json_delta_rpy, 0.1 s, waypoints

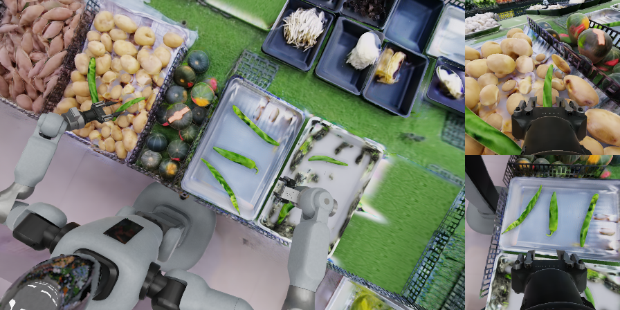R 424 -401 184, 2 30 -95, 99 10 5, 51. L 432 391 24, 65 -38 -66, -55 -83 -7, 46. Camera 392 -215 1354, 6 2 -100, 44 -90 0

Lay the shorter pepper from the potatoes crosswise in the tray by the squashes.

{"right": {"position": {"x": 0.1, "y": -0.2, "z": 0.2}, "rotation": {"roll": 0.1, "pitch": -0.1, "yaw": -0.1}}, "left": {"position": {"x": 1.5, "y": -2.6, "z": -1.0}, "rotation": {"roll": 0.2, "pitch": 0.1, "yaw": -0.1}, "grip": 0.44}}
